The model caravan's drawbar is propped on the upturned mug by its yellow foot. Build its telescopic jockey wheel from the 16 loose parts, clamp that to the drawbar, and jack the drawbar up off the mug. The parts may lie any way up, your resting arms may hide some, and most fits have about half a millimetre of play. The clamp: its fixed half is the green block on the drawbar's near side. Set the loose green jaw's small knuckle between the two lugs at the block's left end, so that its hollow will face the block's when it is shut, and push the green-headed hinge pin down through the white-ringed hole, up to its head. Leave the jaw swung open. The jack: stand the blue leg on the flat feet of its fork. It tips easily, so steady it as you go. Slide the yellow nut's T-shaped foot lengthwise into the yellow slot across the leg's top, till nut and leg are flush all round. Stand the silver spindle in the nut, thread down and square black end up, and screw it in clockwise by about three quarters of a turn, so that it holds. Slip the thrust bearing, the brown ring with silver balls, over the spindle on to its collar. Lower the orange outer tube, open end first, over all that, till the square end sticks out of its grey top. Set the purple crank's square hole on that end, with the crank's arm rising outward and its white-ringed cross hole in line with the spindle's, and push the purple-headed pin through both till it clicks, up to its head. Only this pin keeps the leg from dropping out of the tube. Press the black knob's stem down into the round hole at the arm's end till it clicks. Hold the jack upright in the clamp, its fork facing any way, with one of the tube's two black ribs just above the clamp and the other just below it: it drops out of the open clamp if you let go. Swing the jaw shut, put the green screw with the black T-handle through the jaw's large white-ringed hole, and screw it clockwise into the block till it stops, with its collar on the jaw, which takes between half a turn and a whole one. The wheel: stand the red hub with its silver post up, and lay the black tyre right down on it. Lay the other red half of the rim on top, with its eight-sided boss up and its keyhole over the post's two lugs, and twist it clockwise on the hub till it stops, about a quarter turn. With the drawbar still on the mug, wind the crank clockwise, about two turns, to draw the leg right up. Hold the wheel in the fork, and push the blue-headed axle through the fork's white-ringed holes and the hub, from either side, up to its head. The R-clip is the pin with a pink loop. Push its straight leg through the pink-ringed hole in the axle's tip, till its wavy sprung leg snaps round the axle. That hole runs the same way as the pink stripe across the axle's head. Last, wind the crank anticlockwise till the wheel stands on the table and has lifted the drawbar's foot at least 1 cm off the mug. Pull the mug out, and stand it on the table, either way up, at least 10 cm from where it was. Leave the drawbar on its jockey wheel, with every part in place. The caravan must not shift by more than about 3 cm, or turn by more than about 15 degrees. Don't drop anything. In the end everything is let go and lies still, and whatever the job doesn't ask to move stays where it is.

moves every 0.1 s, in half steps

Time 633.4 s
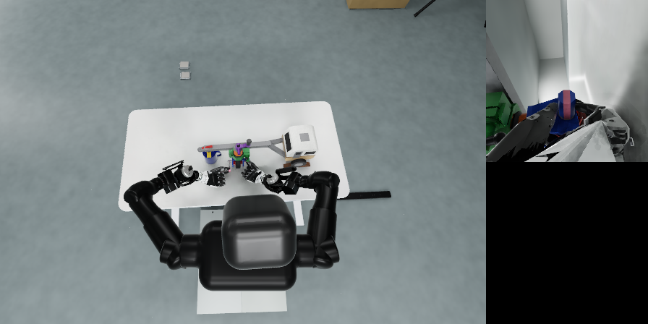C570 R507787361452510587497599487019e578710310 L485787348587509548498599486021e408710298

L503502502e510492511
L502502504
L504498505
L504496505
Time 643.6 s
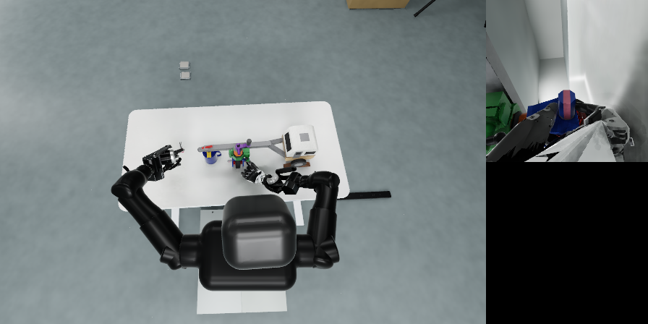C570 R507787361452510587497599487019e578710310 L424778371544557569424564496021e410682298

L503498502
L503498502
L503498502
L503498502
L503498502
L503498502
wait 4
L518506476498502489490
L536512452494504480490
L532512449492504479490
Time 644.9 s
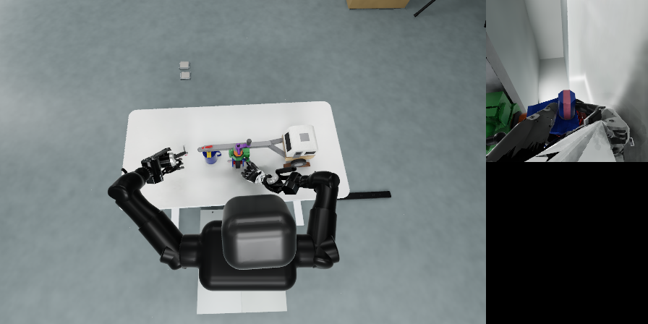C570 R507787361452510587497599487019e578710310 L429779366551555566430571496021e408682296

L532514449493504477490
L537514445493502474490
L533516448493502477490
L538514451495504478490
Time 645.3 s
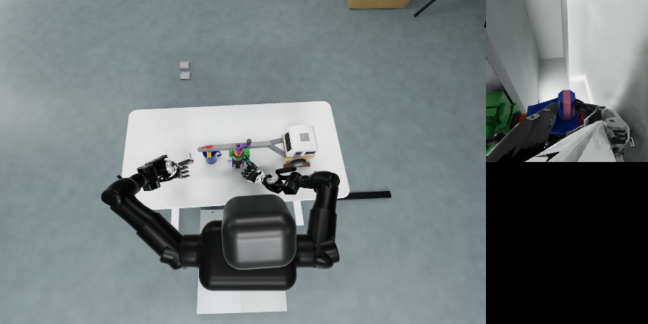C570 R507787361452510587497599487019e578710310 L438781356562547562443582495021e404683292

L543514447493504477490
L542514449493502477490
L545514455495502478490
L553514458495504475490
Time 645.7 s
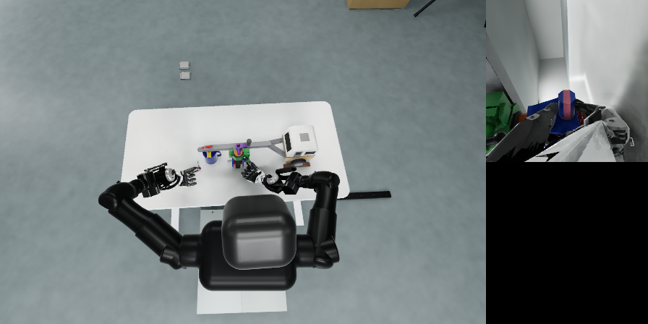C570 R507787361452510587497599487019e578710310 L447783348570540559455589494021e401685290

L555514459493504477490
L559514471495502478490
L568510479498504477490
L568510482498506477490
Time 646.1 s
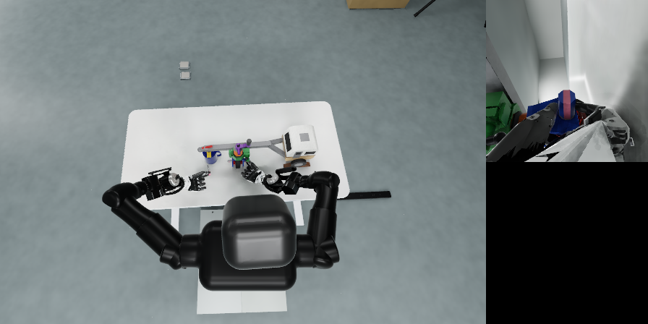C570 R507787361452510587497599487019e578710310 L461785342578526556473596493022e402690292

L570510487498504477490
L571510496500504478490
L570510495498504480490
L539508494498502489490
